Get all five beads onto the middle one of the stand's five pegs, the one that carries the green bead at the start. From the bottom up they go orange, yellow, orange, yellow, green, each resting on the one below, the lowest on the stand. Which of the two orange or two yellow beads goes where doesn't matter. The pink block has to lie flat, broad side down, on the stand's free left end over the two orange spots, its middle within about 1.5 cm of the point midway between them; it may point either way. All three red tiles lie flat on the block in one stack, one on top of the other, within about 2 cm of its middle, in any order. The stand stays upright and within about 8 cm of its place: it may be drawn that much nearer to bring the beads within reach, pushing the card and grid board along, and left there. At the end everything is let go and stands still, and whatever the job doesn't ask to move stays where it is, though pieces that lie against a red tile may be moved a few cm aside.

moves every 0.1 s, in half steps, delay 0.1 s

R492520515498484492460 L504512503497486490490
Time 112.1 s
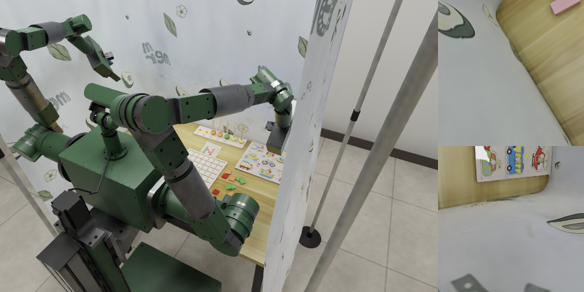C542 R552654432521584551539445574086e471570350 L384649539523581555548540422086e371568420

R479538533499468485460 L508532503492472479490
R466560553499450476462e573476481 L514548506486458469500
R457578566498434470480e608468492 L516560510484446459500
R453584571497432468492 L516564510482442455500
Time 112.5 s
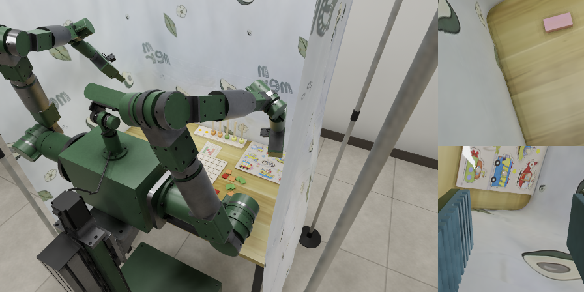C542 R549664441519581555506443582037e482567350 L387655541525579556573523435077e375569423

R456586574498432465500 L518566509480442456500e510498542
R454588573500430464500 L518566509479442454500e497494548
R453588571502432463500 L518566509479442454500
R451590572503432462500 L518568509478440453500
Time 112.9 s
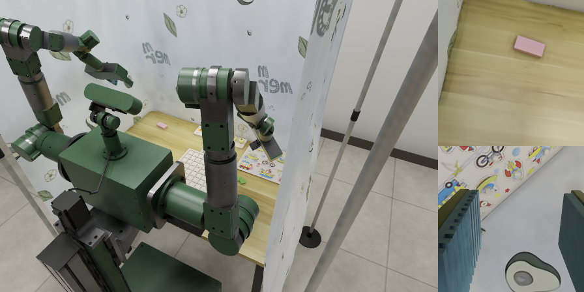C542 R540683457511578562448452570033e508563363 L391668543528578556595485474077e378568431

R453590571503432462500 L518568509478442453500e489494562
R453590571503434461500 L518566509477442454500e475490571
R454590568504436460500e534558647 L519568506477442454500
R460578558505444466500 L517568507477442454500
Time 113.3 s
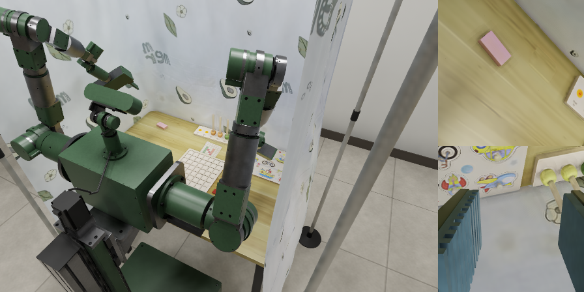C542 R531702473502574567409474531033e526570390 L395680546531576558584450521077e377568444

R464566549506452472500 L517568507473442451500
R474548538505466479500 L517566507473444451500
R480536526504476485500e487532554 L517566507474444453500
R483526520503482487500 L517568507472444454500
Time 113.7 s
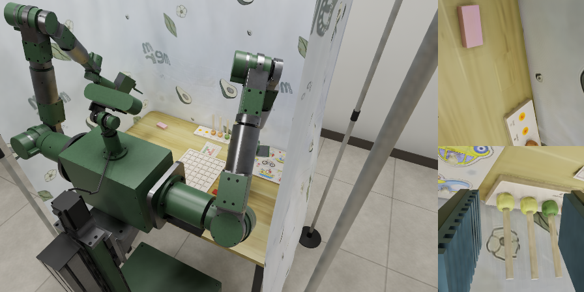C542 R525715483494571570400493499033e529581411 L400693549535574558543433561077e376570461

R488518515502486490500 L517568507472444454500
R492510511502490495500 L514568506472444454500
R493506508503494496500 L514568506471446452500
R496500504 L516568505469446453500
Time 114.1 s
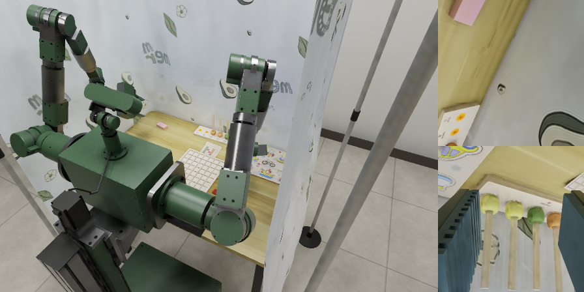C542 R523719486492571570401500489033e527585417 L404706551538572558487442581077e380577477

R496498502 L516568505469446453500
R498496501 L516566505469448453500
R498496501e512498492 L513568504469448455500
R496496502e512498494 L514562506474456462500
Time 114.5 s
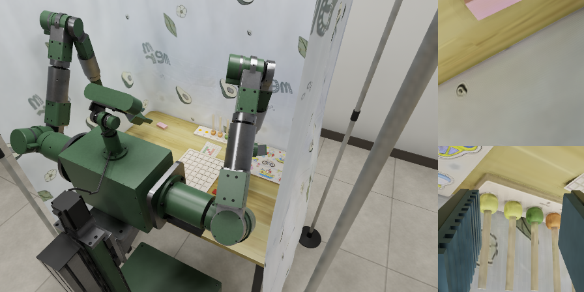C542 R523719486492570571401501488033e527586418 L407719553541571558438475574077e376585495

R496496500 L512556505478466471500
L510550506485480483500
L510546506491490491500
L507538505496494496500
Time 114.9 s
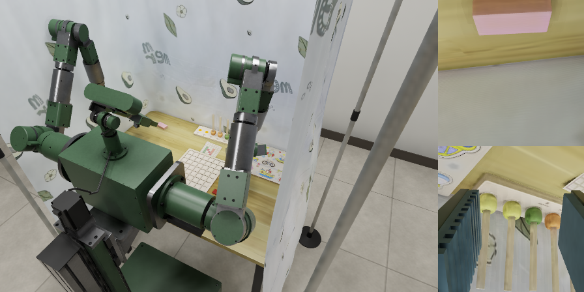C542 R523719486492570571401501488033e527586417 L410729556542570557421498561077e374595507

L504532503
L503522501
L502516499
L501510497
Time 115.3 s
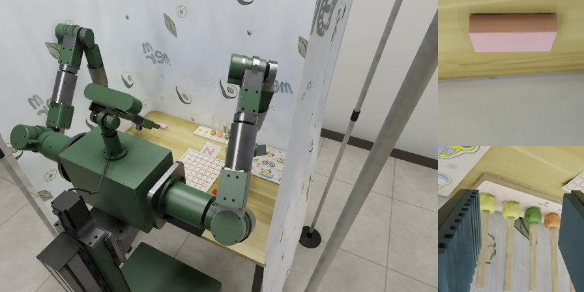C542 R522719486492570571401500488033e528586417 L411734558542570558420499559077e376599511

L500508496
L499506494
L499506494
L498506496
L498504496
L500504496
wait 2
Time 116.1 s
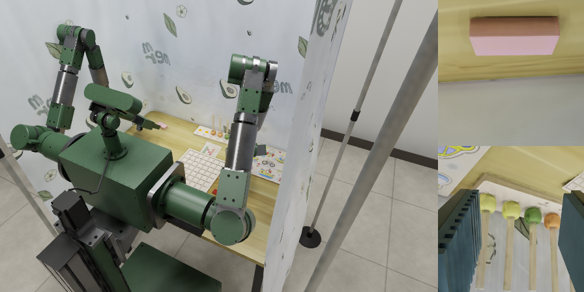C542 R522719486492570571401500488033e528586417 L411735558542570557420499559077e377601511

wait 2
L509510518
L521520537
L526526543
L527528545
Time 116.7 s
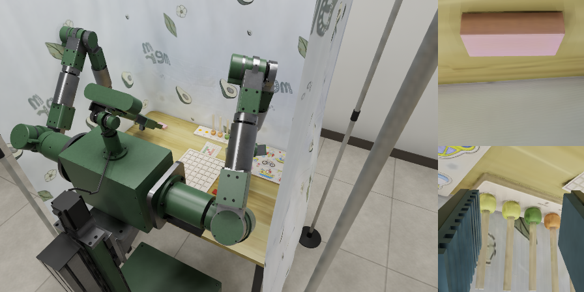C542 R522719486492570571401500488033e528586417 L414738563542570557420499559077e378603513

L522528536
L517528525
L513526518
L512524514
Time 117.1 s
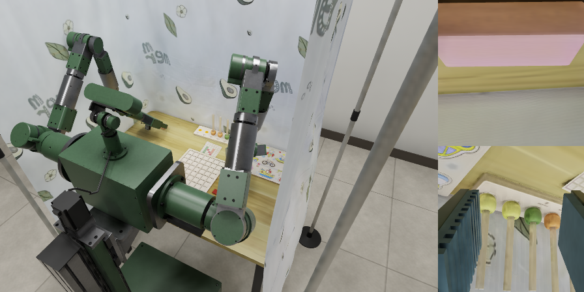C542 R522719486492570571401500488033e528586417 L419743570542570557420499559077e380609516

L506514508
L501504502
hold
hold
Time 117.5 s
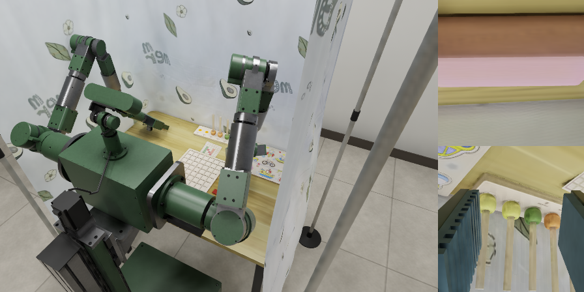C542 R522719486492570571401500488033e528586417 L420746571542570557420499560077e381612518

L500500500500502500460
L500500500500502500460
L500498500500500500460
L500500500500500500460
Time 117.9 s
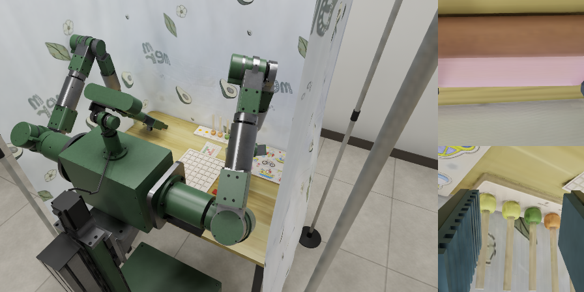C542 R522719486492570571401500488033e528586417 L420746571542570557420499560059e381612518

L500500500500500500460
L500500500500500500460
L500476500
L500452500
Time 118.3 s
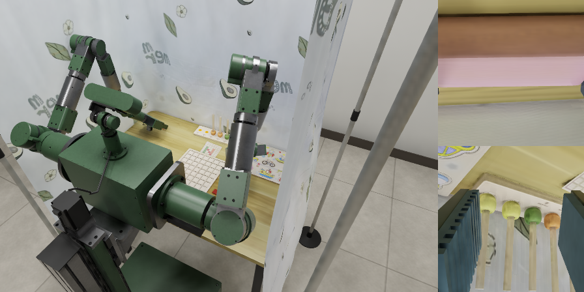C542 R522719486492570571401500488033e528586417 L420745571542571557420499560059e381611517

L517450498
L531460495500498500490
L557478489500494500490
L581490484500492500490
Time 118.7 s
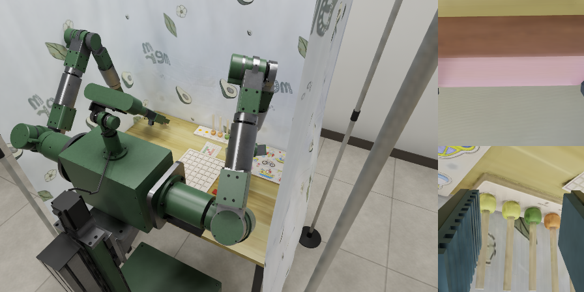C542 R522719486492570571401500488033e528586417 L425736571541570558419500559059e383604511

L598498477500492500490
L609500476500490500490
L613500475501490502490
L612500473501490502490
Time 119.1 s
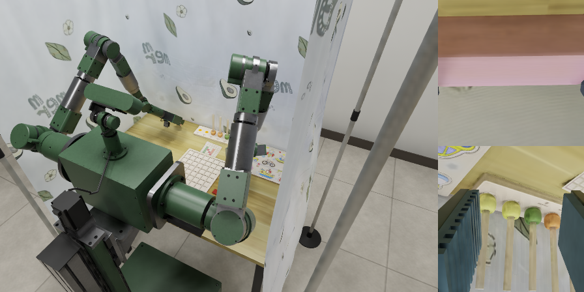C542 R522719486492570571401500488032e528586417 L446735566537571560415500552059e403606496

L612500473500490500490
L608500475502490499490e575538417
L588504480503494501490
L568512484500494500490
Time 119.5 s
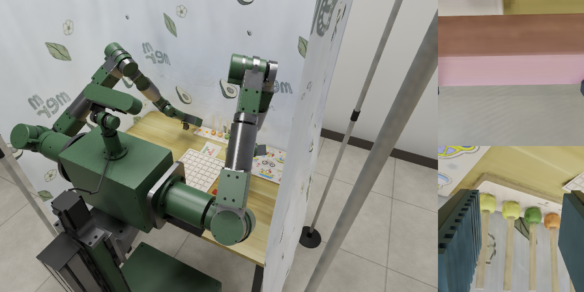C542 R522719486492570571401500488032e528586417 L469735561533570564411500546059e420613479

L542524490
L519538493
L505532497
L501526497
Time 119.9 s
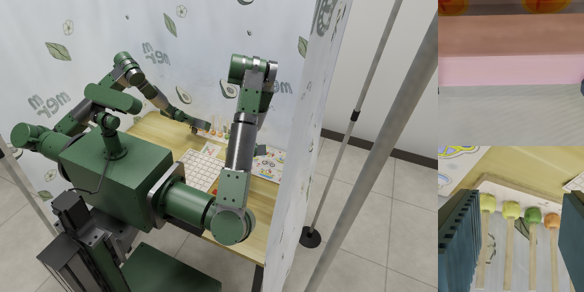C542 R522719486492570571401500488033e528586417 L477740559531570564410499544059e425619476

L502512499
hold
hold
hold
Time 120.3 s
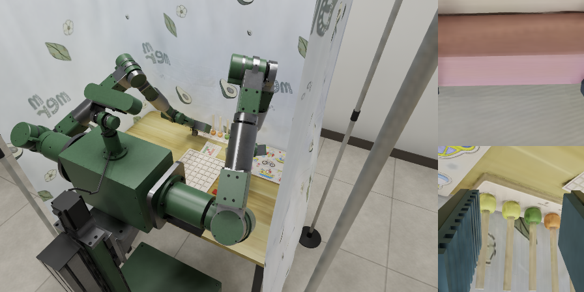C542 R522719486492570571401500488033e528586417 L477743559531570564410500544059e426621477

L498500501500498500514
L498500501500498500511
L500500500500500500506
hold
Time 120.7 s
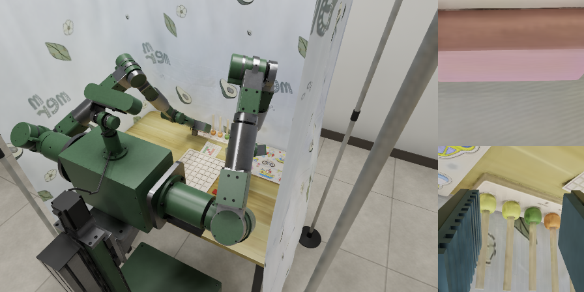C542 R522719486492570571401500488032e528586417 L477742559531570564410500543072e426621477

hold
hold
hold
L490484480
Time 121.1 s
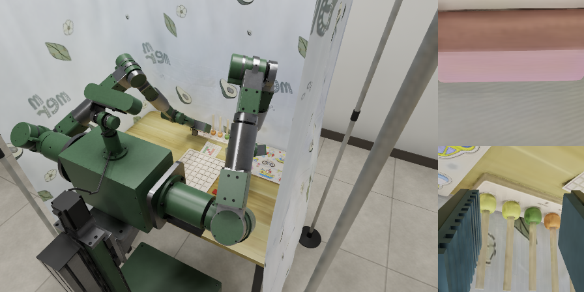C542 R522719486492570571401500488032e528586417 L477742559531570564410500543071e426621477

L483470462
L486460454
L489458447
L519468448
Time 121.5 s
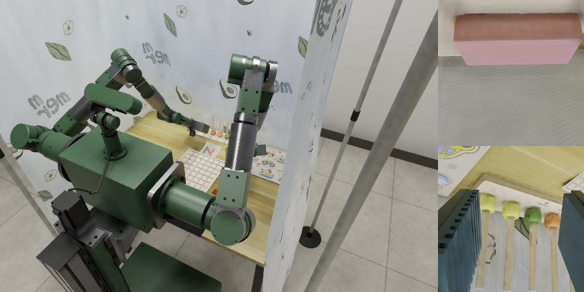C542 R522719486492570571401500488032e528586417 L475736551531570564410500544071e424614473

L548476458
L572486452
L591490445e499520530
L583494451e501526533
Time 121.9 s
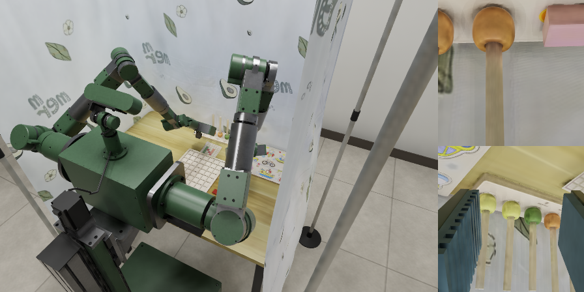C542 R522719486492570571401500488032e528586417 L487732540531570565410499544071e423612472

L566498458
L550504475
L540510486e501536538
L525516501e494538550
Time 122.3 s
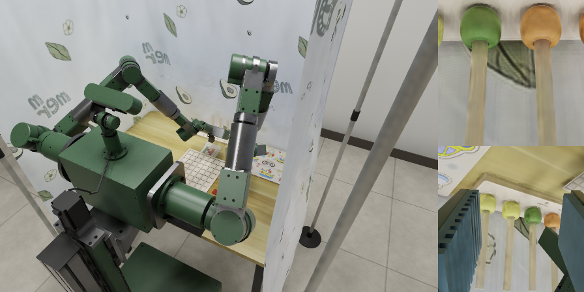C542 R522719486492570571401500488032e528586417 L500731533531570565410499544071e424617476

L513520509
L508518507
L504512504e488526542
L501506502e485518541
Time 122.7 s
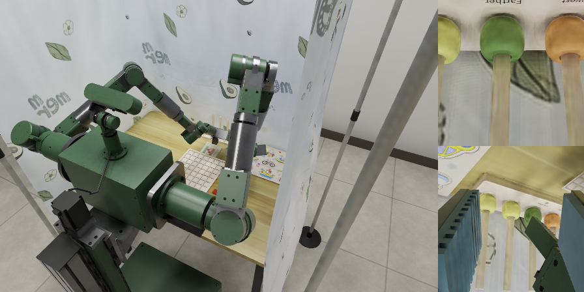C542 R522719486492570571401500488032e528586417 L504734533531570564410500543071e424623482

L497502504
hold
hold
hold
L506506508500500500461
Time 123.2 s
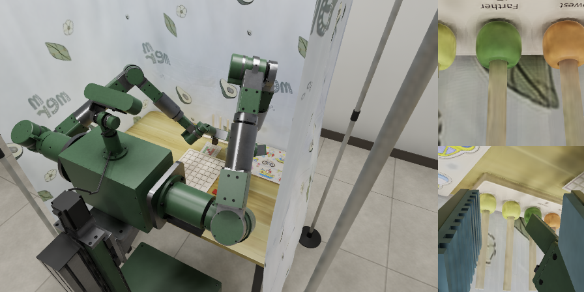C542 R522719486492570571401500488032e528586417 L504735534531570564410500543071e422626487

L513512516500500500461
L514516515500500500477e490542543
L513518518500500500495e484550553
L510522520
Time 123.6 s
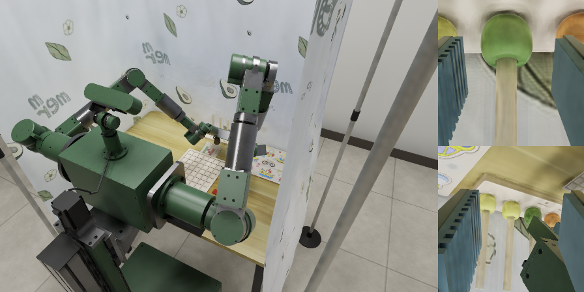C542 R522719486492570571401500488032e528586417 L506737537531570565410499544034e422631491

L512516519
L512516519e492540529
L511516521e487546536
L505516518
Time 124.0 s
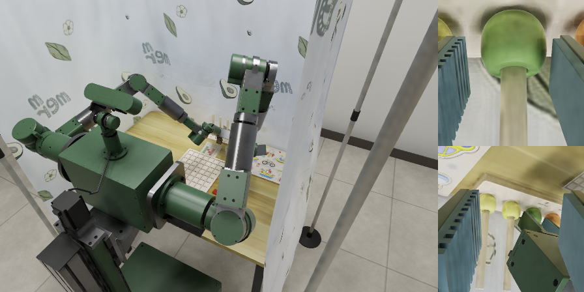C542 R522719486492570571401500488032e528586417 L509740541531570565410499544033e420639497

L503510510
L503504505
Le495512512
Le493510513
